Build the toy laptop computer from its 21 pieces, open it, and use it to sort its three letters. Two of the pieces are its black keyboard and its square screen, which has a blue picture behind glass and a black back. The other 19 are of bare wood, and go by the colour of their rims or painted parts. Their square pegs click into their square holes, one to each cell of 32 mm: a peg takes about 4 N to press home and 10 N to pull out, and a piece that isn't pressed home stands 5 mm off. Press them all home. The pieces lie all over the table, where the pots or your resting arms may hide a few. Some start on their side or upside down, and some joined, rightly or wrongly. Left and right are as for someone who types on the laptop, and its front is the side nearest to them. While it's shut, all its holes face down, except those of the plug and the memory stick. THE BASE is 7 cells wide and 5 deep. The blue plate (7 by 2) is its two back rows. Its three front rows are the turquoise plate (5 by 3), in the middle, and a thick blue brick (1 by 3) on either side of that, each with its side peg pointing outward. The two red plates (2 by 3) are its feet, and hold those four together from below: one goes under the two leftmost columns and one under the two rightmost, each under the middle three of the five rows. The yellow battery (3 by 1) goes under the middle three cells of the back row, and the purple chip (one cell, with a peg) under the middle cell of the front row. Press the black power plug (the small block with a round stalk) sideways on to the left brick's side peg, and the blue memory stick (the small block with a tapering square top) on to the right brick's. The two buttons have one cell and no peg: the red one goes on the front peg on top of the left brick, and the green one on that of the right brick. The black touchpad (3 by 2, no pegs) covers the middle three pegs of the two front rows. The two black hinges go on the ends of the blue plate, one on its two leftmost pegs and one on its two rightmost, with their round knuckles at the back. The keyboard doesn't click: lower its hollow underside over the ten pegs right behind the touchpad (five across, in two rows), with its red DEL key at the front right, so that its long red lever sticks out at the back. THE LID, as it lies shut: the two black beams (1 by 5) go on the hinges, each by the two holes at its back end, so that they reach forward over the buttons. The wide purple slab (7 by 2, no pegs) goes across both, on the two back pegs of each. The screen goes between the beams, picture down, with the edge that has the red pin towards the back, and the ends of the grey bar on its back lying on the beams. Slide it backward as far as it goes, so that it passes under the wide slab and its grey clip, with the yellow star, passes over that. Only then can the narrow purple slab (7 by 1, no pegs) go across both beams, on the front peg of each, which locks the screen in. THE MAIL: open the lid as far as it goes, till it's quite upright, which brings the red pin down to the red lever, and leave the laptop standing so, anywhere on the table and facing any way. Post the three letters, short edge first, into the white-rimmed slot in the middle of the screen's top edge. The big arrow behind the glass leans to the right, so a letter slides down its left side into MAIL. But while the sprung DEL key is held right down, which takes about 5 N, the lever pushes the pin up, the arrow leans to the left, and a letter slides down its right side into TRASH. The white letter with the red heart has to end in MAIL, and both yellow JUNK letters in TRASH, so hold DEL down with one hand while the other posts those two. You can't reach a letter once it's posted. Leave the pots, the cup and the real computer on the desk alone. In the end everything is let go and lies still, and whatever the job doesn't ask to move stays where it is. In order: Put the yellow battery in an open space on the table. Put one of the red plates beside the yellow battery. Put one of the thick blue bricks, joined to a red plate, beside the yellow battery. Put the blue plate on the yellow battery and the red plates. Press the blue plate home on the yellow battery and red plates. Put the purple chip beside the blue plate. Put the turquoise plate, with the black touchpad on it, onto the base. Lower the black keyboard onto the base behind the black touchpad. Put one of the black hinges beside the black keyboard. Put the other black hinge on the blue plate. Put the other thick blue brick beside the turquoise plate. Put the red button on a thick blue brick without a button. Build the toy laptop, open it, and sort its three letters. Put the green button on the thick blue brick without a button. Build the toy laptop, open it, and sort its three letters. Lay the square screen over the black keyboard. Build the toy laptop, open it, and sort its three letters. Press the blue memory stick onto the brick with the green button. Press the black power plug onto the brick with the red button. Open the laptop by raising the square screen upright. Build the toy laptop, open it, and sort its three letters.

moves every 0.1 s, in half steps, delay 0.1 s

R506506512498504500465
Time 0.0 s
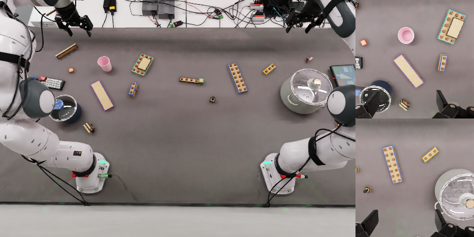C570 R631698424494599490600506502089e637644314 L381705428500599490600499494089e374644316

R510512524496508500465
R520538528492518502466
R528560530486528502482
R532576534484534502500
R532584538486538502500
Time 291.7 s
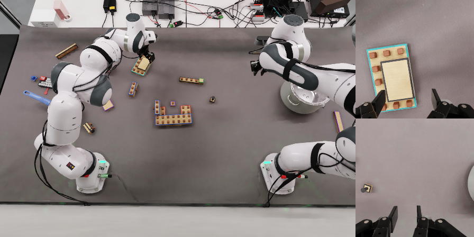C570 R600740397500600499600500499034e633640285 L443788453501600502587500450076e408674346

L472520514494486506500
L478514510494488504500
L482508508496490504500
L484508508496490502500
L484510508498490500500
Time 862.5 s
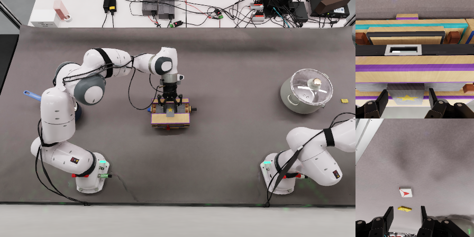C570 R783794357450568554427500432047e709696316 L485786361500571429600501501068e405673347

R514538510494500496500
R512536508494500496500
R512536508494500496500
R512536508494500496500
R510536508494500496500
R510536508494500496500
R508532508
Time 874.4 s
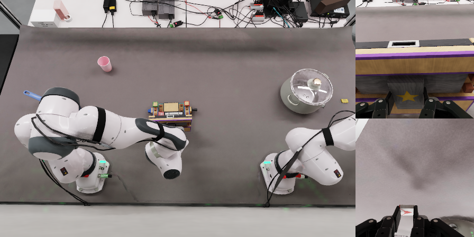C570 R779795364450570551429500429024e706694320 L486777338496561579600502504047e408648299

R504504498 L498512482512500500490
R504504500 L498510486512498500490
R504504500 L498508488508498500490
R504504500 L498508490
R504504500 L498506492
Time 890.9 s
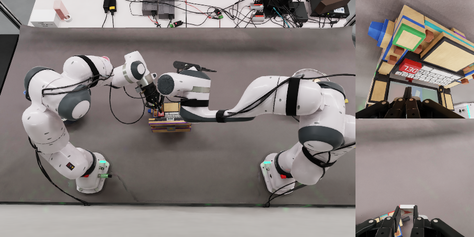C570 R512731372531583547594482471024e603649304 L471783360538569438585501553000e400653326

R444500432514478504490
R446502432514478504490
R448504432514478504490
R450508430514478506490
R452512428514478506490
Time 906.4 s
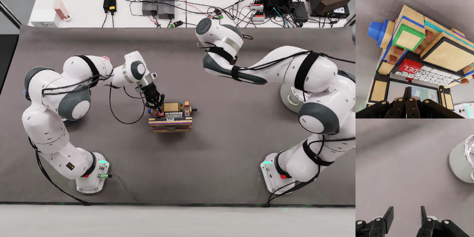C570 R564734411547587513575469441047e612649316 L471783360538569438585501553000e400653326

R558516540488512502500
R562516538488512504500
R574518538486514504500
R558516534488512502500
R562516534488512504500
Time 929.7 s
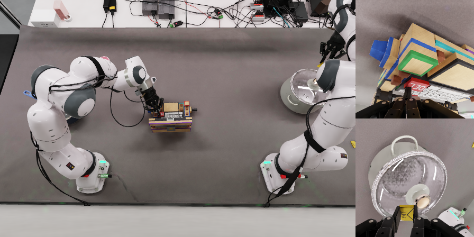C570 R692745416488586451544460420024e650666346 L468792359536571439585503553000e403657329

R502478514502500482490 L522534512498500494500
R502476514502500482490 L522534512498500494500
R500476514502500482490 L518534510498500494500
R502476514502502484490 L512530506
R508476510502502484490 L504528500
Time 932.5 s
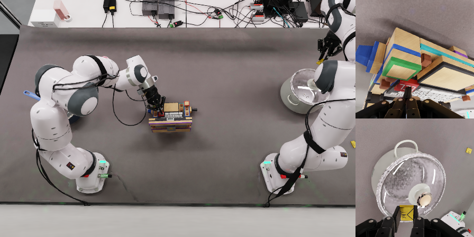C570 R690742419497587452541457420024e647664345 L472793362538570439585499553000e404658331

R504502502 L496526492
L496526492
L496526492
L496526492
L496526492
R472496502498496498490 L496526492
R442494500498490496490 L496526492
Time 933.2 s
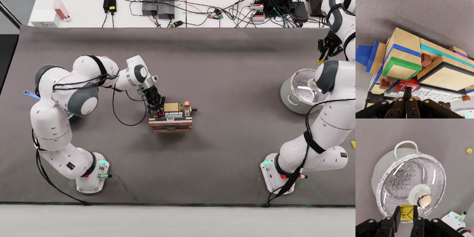C570 R690742419497588452541457420024e647664345 L472793362538570439585499553000e404658331

R416490500496486492490 L496526492
R418490496496488492490 L496526492
R412490494498486490490 L496526492
R414492494500486490490 L496526492
R412494494500486488490 L496526492
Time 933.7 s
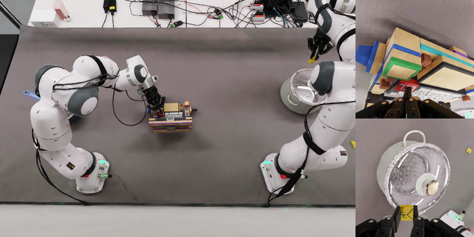C570 R676741422506587451545454424024e642662343 L472793362538570439585499553000e404658331

R426494492500488490490 L496526492
R424496494502486488490 L496526492
R422496496502486488490 L496526492
R414498498502484486490 L496526492
R428498496502488488490 L496526492
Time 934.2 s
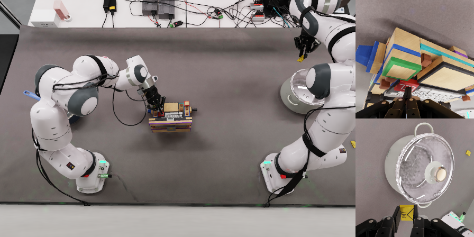C570 R660740424517586453548451427024e635660341 L472793362538570439585499553000e404658331

R426498494504486488490 L496526492
R424496494504486488490 L496526492
R418496492504484486490 L496526492
R432496490504488490490 L496526492
R428496488504486488490 L496526492
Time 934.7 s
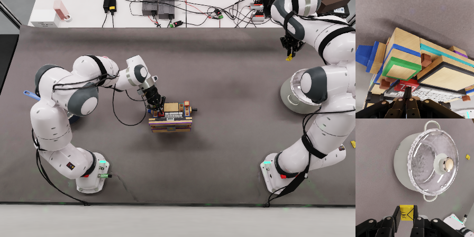C570 R644739425528586457550449430024e629658338 L472793362538570439585499553000e404658331

R426496488506486488490 L496526492
R420496486506484488490 L496526492
R440498486504488490490 L496526492
R438498484504488490490 L496526492
R436498484506486490490 L496526492
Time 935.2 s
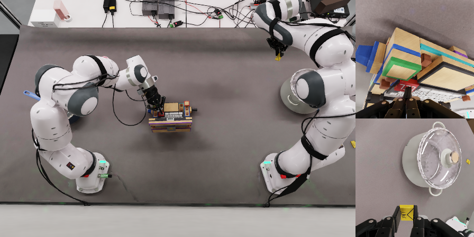C570 R630738425538585463552448433024e623657335 L472793362538570439585499553000e404658331

R426498482508484488490 L496526492
R414496478510482488490 L496526492
R410494476510482488490 L496526492
R410494474510482488490 L496526492
R414496474510482488490 L496526492
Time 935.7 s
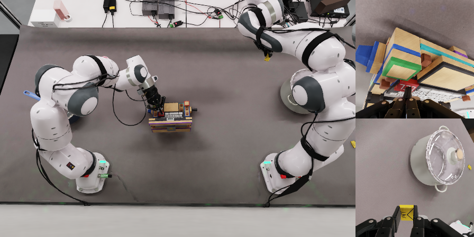C570 R613737423547584473556448436024e618656332 L472793362538570439585499553000e404658331

R416498476512482488490 L496526492
R418498476512482488490 L496526492
R418498474512482490490 L496526492
R418498472512482490490 L496526492
R418496472514482492490 L496526492
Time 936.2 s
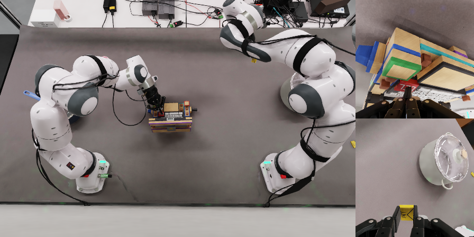C570 R594736420556582486560449438024e612655328 L472793362538570439585499553000e404658331

R420496470514482492490 L496526492
R420496468514480492490 L496526492
R424496468514480492490 L496526492
R424496466514480492490 L496526492
R424498462514482492490 L496526492
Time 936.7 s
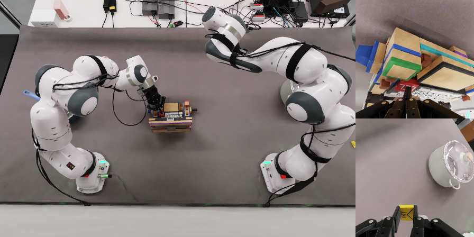C570 R576735416560580502565452441024e607654324 L472793362538570439585499553000e404658331

R428498462514482494490 L496526492
R428498460514482494490 L496526492
R430496458516480494490 L496526492
R432496458516480494490 L496526492
R432496454516480496490 L496526492
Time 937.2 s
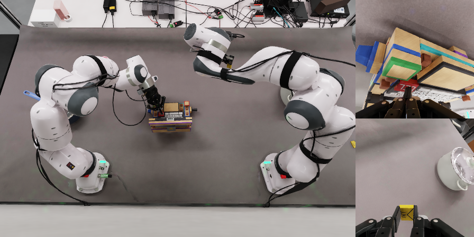C570 R559734409561577518571456445024e603654319 L472793362538570439585499553000e404658331

R434498452516480496490 L496526492
R438498452514480498490 L496526492
R438498450516480498490 L496526492
R438498448516480498490 L496526492
R440498450516480498490 L496526492
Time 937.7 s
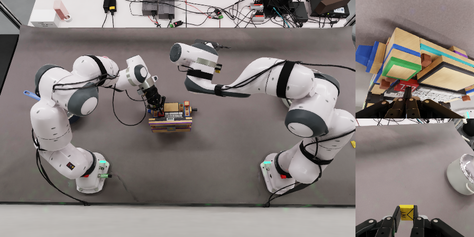C570 R543733401558574534578462450024e601653314 L472793362538570439585499553000e404658331

R440500446516480498490 L496526492
R442502446516480500490 L496526492
R446502448516480500490 L496526492
R448502444516480500490 L496526492
R448502442516478502490 L496526492
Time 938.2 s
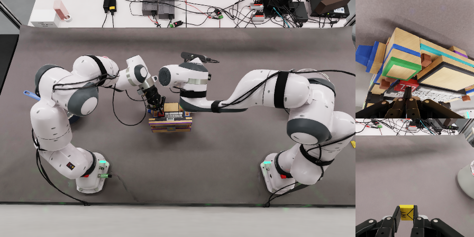C570 R528732390552570549584468457024e598653309 L472793362538570439585499553000e404658331

R452504442514480502490 L496526492
R454504438516478502490 L496526492
R456504436516478502490 L496526492
R460504440516480502490 L496526492
R460504436514480504490 L496526492
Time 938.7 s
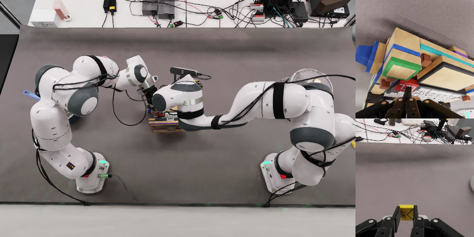C570 R515733378541565563591475467024e598652304 L472793362538570439585499553000e404658331

R460504434514478506490 L496526492
R462504438514478506490 L496526492
R464504434514478506490 L496526492
R466506432514478506490 L496526492
R468506436514480506490 L496526492
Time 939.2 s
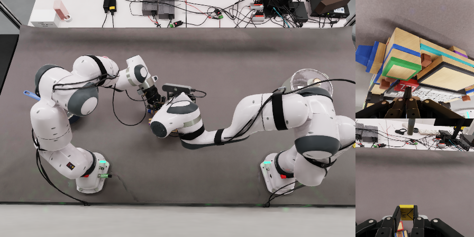C570 R504733365528561574596482479024e597651299 L472793362538570439585499553000e404658331

R466510434514478508490 L496526492
R466514434514478508490 L496526492
R468516438512478508490 L496526492
R470522440512480508490 L496526492
R470522446510482508490 L496526492
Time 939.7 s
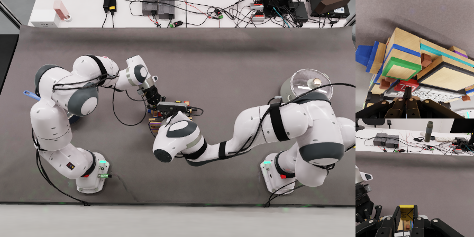C570 R494735350512556582599491492024e597651296 L472793362538570439585499553000e404658331

R474522456508484506490 L496526492
R480522468506488504490 L496526492
R484524478506492504490 L496526492
R486524486506494504490 L496526492
R488526490504494502490 L496526492
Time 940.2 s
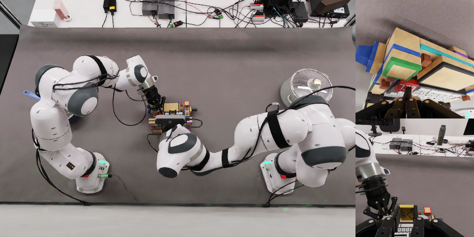C570 R489736342501552585600496501024e597651293 L472793362538570439585499553000e404658331

R490526492504496502490 L496526492
R492526494 L496526492
R494524496502498500490 L496526492
R494524498502498502490 L496526492
R492526498 L496526492
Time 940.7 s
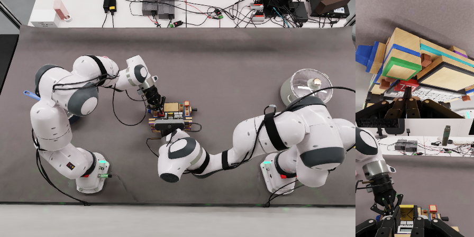C570 R486739339497551586600499504024e595651293 L472793362538570439585499553000e404658331

R498524502 L496526492
R500520504502502500490 L496526492
R500518506 L496526492
R502514508 L496526492
R502514508 L496526492
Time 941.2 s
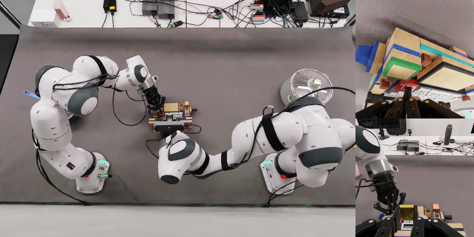C570 R485740339496551586600501504024e595652293 L472793362538570439585499553000e404658331

R502514508 L496526492
R502514508 L496526492
R502514508 L496526492
R502514508 L496526492
R502512508 L496526492
R502508508 L496526492
R502502506 L496526492
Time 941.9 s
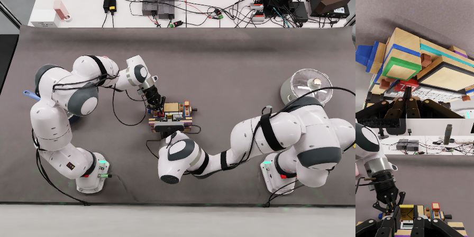C570 R485742339497551586600500504024e594652293 L472793362538570439585499553000e404658331

R500496504 L496526492
R498494500 L496526492
R498494500 L496526492
R498494500 L496526492
R498494500 L496526492
R498494500 L496526492
R498494500 L496526492
R500496500 L496526492
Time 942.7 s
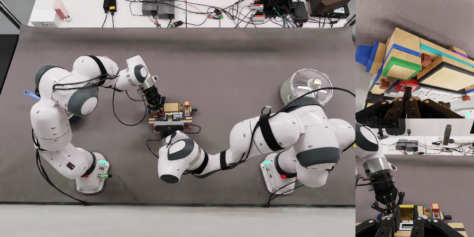C570 R485742339497551586600500504024e593653293 L472793362538570439585499553000e404658331

L496526492
L496526492
L496526492
R504508500 L496526492
R508514500498498496490 L496526492
R508516498 L496526492
R508518498 L496526492
R508520498 L496526492
R506522498 L496526492
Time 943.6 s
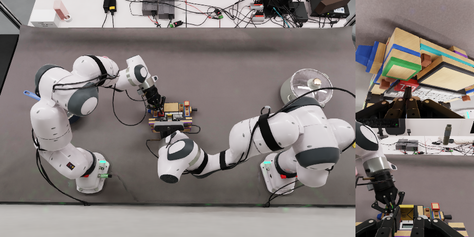C570 R485743339497551586600499504024e593653293 L472793362539570439585499553001e404658331

R506522498 L496526492
R506520498 L496526492
R504518498 L496526492
R504516498 L496526492
R504516500 L496526492
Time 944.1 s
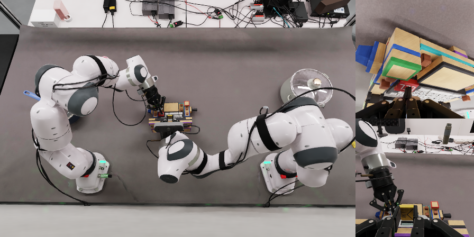C570 R486745339498551586600498504024e592653293 L472793362539570439585499553001e404658331

R502514500 L496526492
R502514500 L496526492
R502512498 L496526492
R502510498498498502490 L496526492
R502510498 L496526492
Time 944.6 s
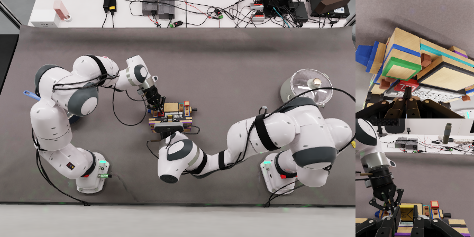C570 R486746339498551586600498503024e592654294 L472793362539570439585499553001e404658331

R502508498 L496526492
R502508498 L496526492
R502508498 L496526492
R502508498 L496526492
R502508500 L496526492
R504506500 L496526492
R504502502 L496526492
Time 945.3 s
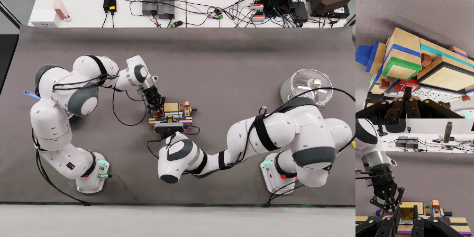C570 R485747339497552586600499504024e592654294 L472793362539570439585499553001e404658331

L496526492
L496526492
L496526492
L496526492
L496526492
R504498500 L496526492
R502496500 L496526492
R502496500 L496526492
R502496502 L496526492
R502500502 L496526492
R502506500 L496526492
R502508500 L496526492
R502510500 L496526492
R502510500 L496526492
R500510502 L496526492
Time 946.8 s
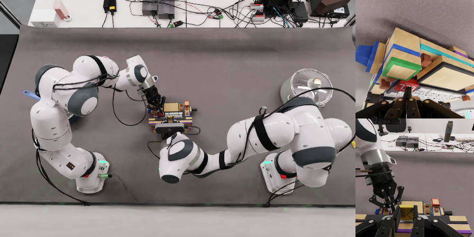C570 R486749339497552586600499504024e592654294 L472793362539570439585499553001e404658331

R498510502 L496526492
R498510502 L496526492
R496508500 L496526492
R496508500 L496526492
R496508500 L496526492
R496508500 L496526492
R496508500 L496526492
R496508500 L496526492
R496508500 L496526492
R496506500 L496526492
